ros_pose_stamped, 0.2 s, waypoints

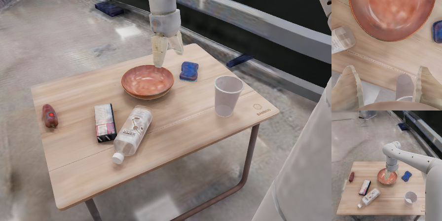R 590 -48 182, -21 -6 -98, 40 -92 -3, 106. Camera -61 335 633, 65 -37 -67, -49 -87 0
pose: {position: {x: 0.5903, y: -0.0483, z: 0.1820}, orientation: {x: 0.973, y: 0.202, z: -0.107, w: 0.006}}
gripper: {position: 0.1057}

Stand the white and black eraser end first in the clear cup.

pose: {position: {x: 0.6130, y: 0.0146, z: 0.1653}, orientation: {x: 0.984, y: 0.124, z: -0.124, w: 0.005}}
gripper: {position: 0.1053}
